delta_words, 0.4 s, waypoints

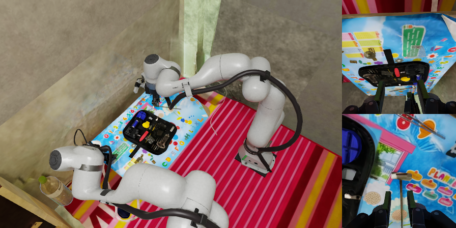R -83 1185 857, 3 100 -1, 14 1 99, 29. L -286 1097 504, 34 83 45, -80 0 60, 53. Camera 1231, 0 84 55, 100 0 0

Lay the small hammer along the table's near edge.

R right 10 up 4 near 2 tipleft 2 open 1 L right 0 tipaway 0 close 1
